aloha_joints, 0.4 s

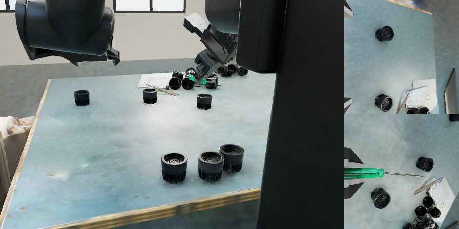R joints 7 0 28 -116 22 67 0, 427 -84 162, 70 2 -71, 34 -89 31, 17. L joints -6 10 -4 -102 7 52 -5, 557 225 193, 79 -13 -60, -16 -99 0, 107. Camera -419 270 371, 90 -28 -34, -29 -96 1
[-0.110, 0.169, -0.070, -1.772, 0.119, 0.914, -0.086, 1.00, 0.120, -0.002, 0.490, -2.019, 0.385, 1.172, -0.008, 0.16]

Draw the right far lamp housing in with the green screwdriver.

[-0.110, 0.169, -0.070, -1.772, 0.119, 0.914, -0.086, 1.00, 0.185, 0.000, 0.493, -1.933, -0.045, 1.030, -0.422, 0.00]
